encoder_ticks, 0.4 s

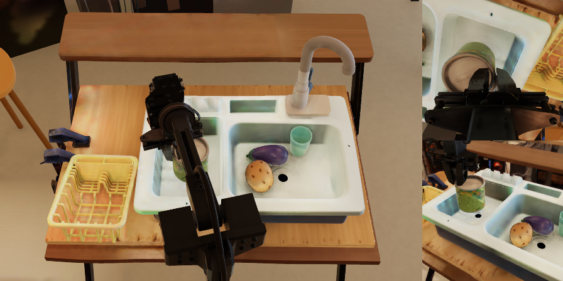R joints 12 -4 16 -1 75 -3, 283 53 147, 3 1 -100, -25 97 0, 9. Camera -229 -3 847, 60 -1 -80, -3 -100 -1
2186,1999,2228,2035,2902,2018,9

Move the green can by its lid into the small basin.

2189,2043,2304,2033,2796,2021,0
